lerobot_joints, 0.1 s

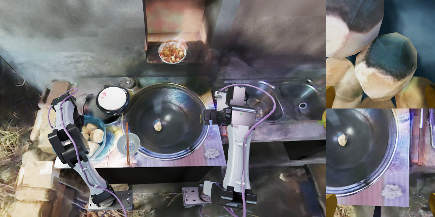R joints -12 77 97 -83 -6 -10, 275 -269 470, 45 1 -89, 0 -100 -2, 93. L joints 24 120 101 -81 -12 -78, 317 409 263, -23 12 -96, 96 21 -20, 91. Camera -86 -16 1157, 52 -3 -85, -5 -100 1
{"right_j1.pos": -11.8, "right_j2.pos": 77.1, "right_j3.pos": 96.6, "right_j4.pos": -83.4, "right_j5.pos": -6.1, "right_j6.pos": -10.0, "right_grip.pos": 100, "left_j1.pos": 24.2, "left_j2.pos": 119.7, "left_j3.pos": 100.8, "left_j4.pos": -80.6, "left_j5.pos": -11.9, "left_j6.pos": -78.2, "left_grip.pos": 98}

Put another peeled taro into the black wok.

{"right_j1.pos": -11.8, "right_j2.pos": 77.1, "right_j3.pos": 96.6, "right_j4.pos": -83.4, "right_j5.pos": -6.1, "right_j6.pos": -10.0, "right_grip.pos": 100, "left_j1.pos": 25.0, "left_j2.pos": 117.2, "left_j3.pos": 95.7, "left_j4.pos": -72.6, "left_j5.pos": -12.8, "left_j6.pos": -76.3, "left_grip.pos": 98}
